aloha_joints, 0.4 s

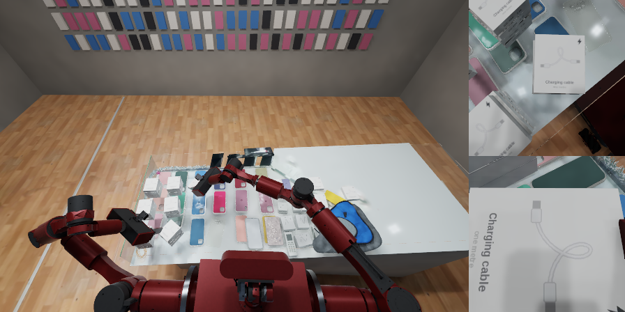R joints 3 122 -7 -31 97 44 2, 532 272 73, 33 61 -72, 88 -47 1, 73. L joints -18 30 -42 -128 64 -104 137, 251 399 207, 42 -29 -86, -57 -82 0, 91. Camera -65 34 1017, 65 3 -76, 3 -100 -2
[-0.312, 0.528, -0.741, -2.230, 1.123, -1.815, 2.386, 0.99, 0.055, 2.131, -0.119, -0.549, 1.694, 0.767, 0.032, 0.80]

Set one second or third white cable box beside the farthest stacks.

[-0.312, 0.528, -0.741, -2.230, 1.123, -1.815, 2.386, 0.99, 0.014, 2.136, -0.141, -0.547, 1.671, 0.739, 0.039, 0.66]
